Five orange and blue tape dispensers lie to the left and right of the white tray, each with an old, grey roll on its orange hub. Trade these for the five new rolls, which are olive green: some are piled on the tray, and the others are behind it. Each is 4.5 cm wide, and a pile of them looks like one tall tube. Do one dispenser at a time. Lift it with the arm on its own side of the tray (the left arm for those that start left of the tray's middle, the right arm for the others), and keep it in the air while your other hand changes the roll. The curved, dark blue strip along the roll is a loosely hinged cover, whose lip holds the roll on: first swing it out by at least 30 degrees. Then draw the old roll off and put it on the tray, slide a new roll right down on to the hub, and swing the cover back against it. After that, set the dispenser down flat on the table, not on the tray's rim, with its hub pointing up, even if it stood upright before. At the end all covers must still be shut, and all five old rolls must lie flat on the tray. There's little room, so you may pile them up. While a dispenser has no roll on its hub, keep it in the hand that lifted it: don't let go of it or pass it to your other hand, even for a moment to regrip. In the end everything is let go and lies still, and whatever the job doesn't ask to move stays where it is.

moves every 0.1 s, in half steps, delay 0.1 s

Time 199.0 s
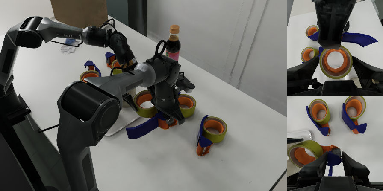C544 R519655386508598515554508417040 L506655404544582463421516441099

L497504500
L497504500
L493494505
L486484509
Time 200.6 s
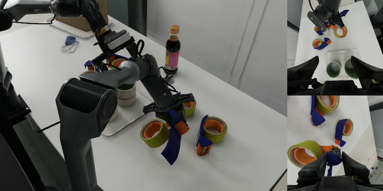C544 R530654382553584489584446494040 L486634420547582467421522443099

R541448536430418444490 L490500499
R532450539437430450490 L492498501
R522466527458454466490 L492498501
R514478512472472478490 L494498500
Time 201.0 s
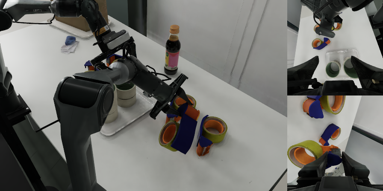C544 R536647388578563494558433547040 L485634420546582466421521442099

R504502498480486496490
R495520490482494508490
R472552483477494535490
R452582476473496561490
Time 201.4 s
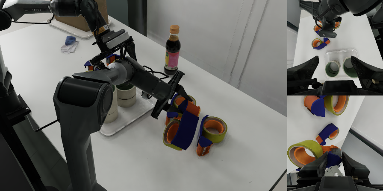C544 R535647389578562495553438558040 L485634420546582466421521442099

R426594488475488582490
R408594502481482595490
R395576525493472595490
R391558542506468593490
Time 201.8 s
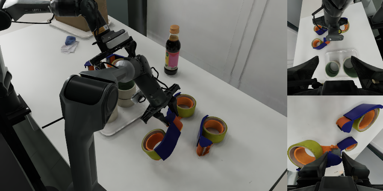C544 R523661388544589490570473567040 L485634420546582466421521442099

R412534540512472572490
R436518534512478553490
R467508516505486528490
R487504502499494513490
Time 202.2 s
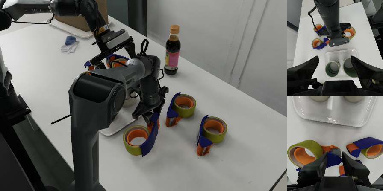C544 R509667396507600500566495575040 L485634420546582466421521442099

R498504493
R502504491
R504504493
R504502493
R504502493
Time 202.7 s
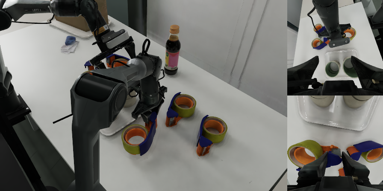C544 R508667396504600500564497577040 L485634420546582466421521442099

R502500494
hold
hold
hold
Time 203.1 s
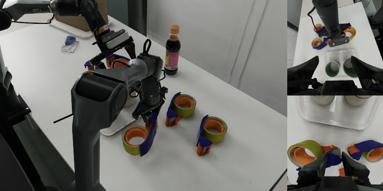C544 R508667395504600499564498576040 L485634420546582466421521442099

hold
R500510500
R501518498499500502490
R501530498497500503490
R501538498495500503490
R498540499
R497532500
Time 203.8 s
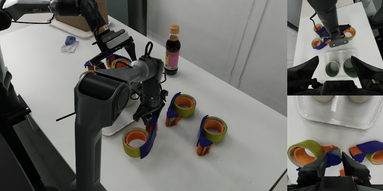C544 R508671395502600496564502577040 L485634420546582466421521442099

R497526500499500502490
R499524502
R497524500
R497526500
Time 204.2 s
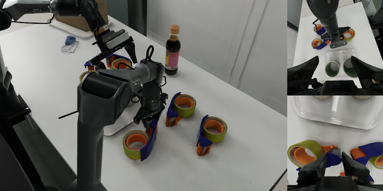C544 R508674395502600495564503577040 L485634420546582466421521442099

R497520500
R497518500
R497518500
R497516500
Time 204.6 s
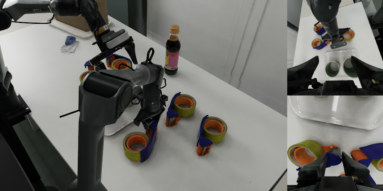C544 R509676395502600495564503577040 L485634420546582466421521442099

R496512499
R496508499499500502519
R496508499499500502519
R496508499502500501517
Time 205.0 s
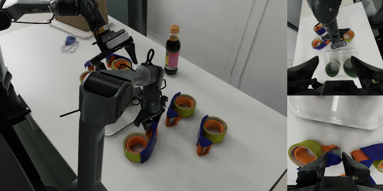C544 R509677395502600495564503577049 L485634420546582466421521442099

R497508500
R497506500
R498506499
R498504499
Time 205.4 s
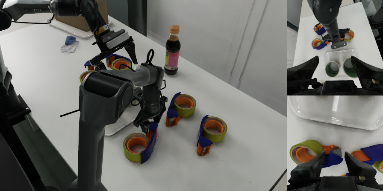C544 R508678395501600495564503577058 L485634420546582466421521442099

hold
hold
hold
hold
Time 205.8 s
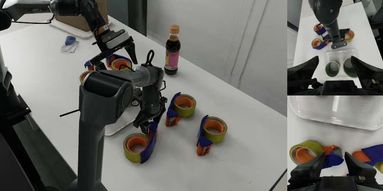C544 R508678395501600495564503577058 L485634420546582466421521442099

R500488500
R500474500
R498438499505500497500
R497402500514500493500
R482382484524500491500
R468382467529500491500
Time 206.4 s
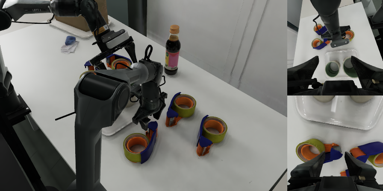C544 R508670394503600500564498577058 L485634420546582466421521442099

R468418461521500494500
R475456470510500498500
R483482480504500501500
R485488484
